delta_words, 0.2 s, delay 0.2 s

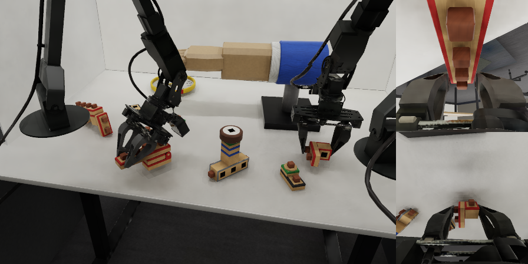R 291 429 637, -2 100 0, 99 2 -15, 58. L -159 404 566, -51 76 -40, 59 -2 -80, 31. Camera 476, 0 52 86, 100 0 0

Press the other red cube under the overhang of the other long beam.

R left 32 up 32 away 10 tipaway 1 ccw 24 tipleft 12 close 40 L right 51 up 38 away 24 tipnear 7 ccw 21 tipright 11 close 31
